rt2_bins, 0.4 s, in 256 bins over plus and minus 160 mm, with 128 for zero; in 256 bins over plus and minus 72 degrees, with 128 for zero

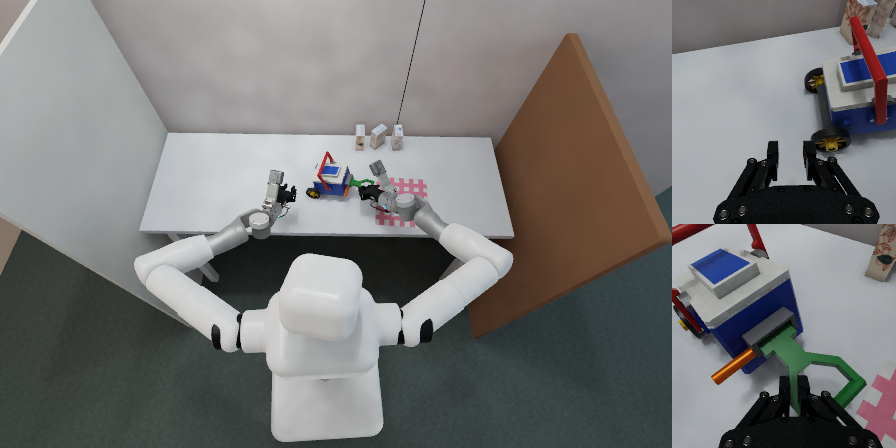R 578 -155 84, 67 49 -56, 54 -84 -8, 8. L 556 117 135, 86 -28 -43, -32 -95 0, 23. Camera -180 -25 1245, 46 -2 -89, -3 -100 1

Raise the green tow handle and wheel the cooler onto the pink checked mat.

0 128 128 128 128 128 128 255 129 136 131 128 128 128 172
